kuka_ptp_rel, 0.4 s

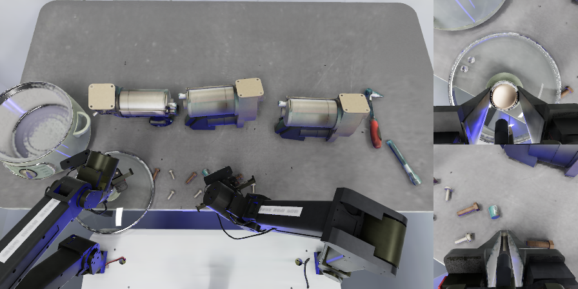R joints 66 97 35 6 25 31, 211 -17 12, 58 29 -77, 44 -90 0, 11. L joints -18 58 30 -47 -16 -46, 187 285 58, 29 18 -94, 48 -87 -1, 45. Camera 9 -13 861, 35 0 -94, 0 -100 0

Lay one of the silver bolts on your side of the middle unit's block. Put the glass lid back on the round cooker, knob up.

R: PTP_REL {A1 0.02, A2 -1.83, A3 0.92, A4 -2.52, A5 0.02, A6 0.02}
R: GRIP(0.0)
L: PTP_REL {A1 -0.07, A2 0.14, A3 0.27, A4 -0.13, A5 -0.03, A6 -0.07}
L: GRIP(20.4)
